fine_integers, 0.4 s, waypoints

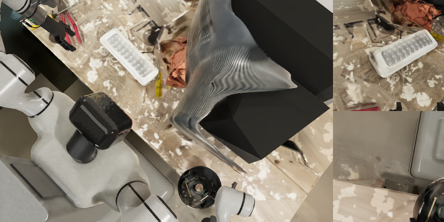R 162 -352 96, -1 -1 -100, -22 98 0, 3. L 199 384 132, 20 -51 -84, -57 -76 32, 62. Camera 75 -197 1345, 14 14 -98, 69 -72 0
16192,-35152,9559,3397,-31132,88,283,19942,38425,13183,25386,-7351,4802,6200

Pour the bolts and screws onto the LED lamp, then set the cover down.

14995,-26834,6086,2114,-30814,51,0,19958,38418,13181,25387,-7355,4807,6200
